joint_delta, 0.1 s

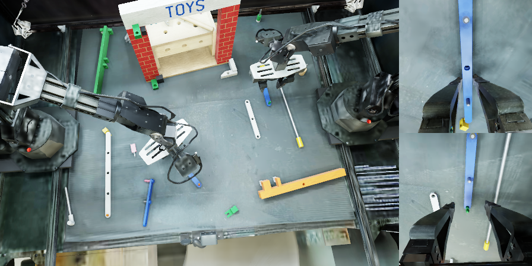R joints -24 -7 44 2 51 58, 95 -227 54, -1 1 -100, 14 -99 -1, 43. L joints -10 17 21 0 52 43, -61 97 16, 0 0 -100, -59 81 0, 14. Camera -290 14 818, 32 -2 -95, -8 -100 -1

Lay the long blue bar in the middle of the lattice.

R496515500495491528499 L500500500500500500494
